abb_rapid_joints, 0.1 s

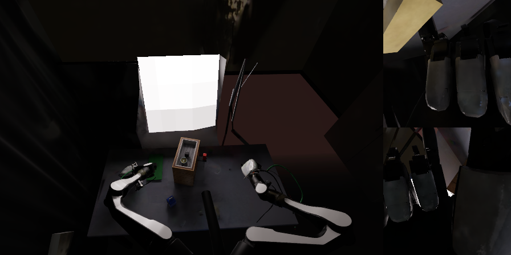R joints -33 -19 26 -99 -32 9, 376 -310 200, 20 -34 -92, -95 -30 -9, 64, tips 14 115 76, 16 25 82, 19 75 9, 38 72 0, 53 70 -9. L joints 36 -64 80 51 77 -46, 403 436 47, 22 -7 -97, 22 97 -2, 34, tips 28 -103 70, 29 -44 73, 21 -77 4, 37 -74 -6, 52 -73 -17. Camera -126 69 1165, 67 -1 -74, 0 -100 1
T_ROB_R: MoveAbsJ [-33.3,-19.4,25.9,-98.5,-32.0,9.0], vmax, fine, tool0;
T_ROB_R: g_MoveTo 64.4;
T_ROB_R: Set_thumb [14.4,114.8,75.6];
T_ROB_R: Set_index [15.9,25.3,82.2];
T_ROB_R: Set_middle [18.9,75.3,9.4];
T_ROB_R: Set_ring [37.7,72.4,-0.4];
T_ROB_R: Set_little [52.9,70.2,-8.7];
T_ROB_L: MoveAbsJ [36.1,-63.9,80.3,50.6,77.2,-45.6], vmax, fine, tool0;
T_ROB_L: g_MoveTo 33.8;
T_ROB_L: Set_thumb [28.1,-103.5,69.5];
T_ROB_L: Set_index [28.8,-43.8,72.5];
T_ROB_L: Set_middle [21.0,-76.8,3.7];
T_ROB_L: Set_ring [37.2,-74.0,-6.2];
T_ROB_L: Set_little [52.4,-72.9,-17.3];

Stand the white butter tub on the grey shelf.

T_ROB_R: g_MoveTo 61.5;
T_ROB_R: Set_thumb [14.3,115.2,75.6];
T_ROB_R: Set_index [15.9,24.9,82.2];
T_ROB_R: Set_little [52.9,70.2,-8.6];
T_ROB_L: MoveAbsJ [23.7,-64.4,76.8,52.1,82.4,-36.3], vmax, fine, tool0;
T_ROB_L: g_MoveTo 0.0;
T_ROB_L: Set_thumb [28.1,-103.5,69.6];
